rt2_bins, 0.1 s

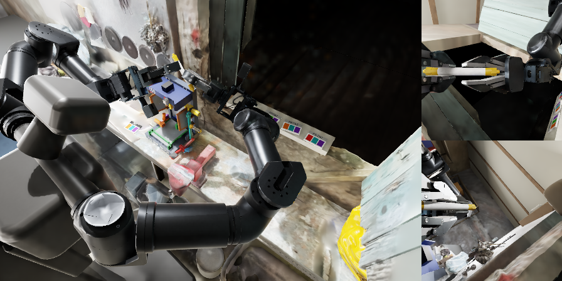R 441 0 396, -26 89 37, 75 43 -51, 28. L 429 39 418, 62 -69 38, 76 42 -49, 13. Camera 12 -461 824, 48 41 -77, 65 -76 0

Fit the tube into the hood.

0 129 126 127 128 128 127 186 129 129 127 128 129 129 255
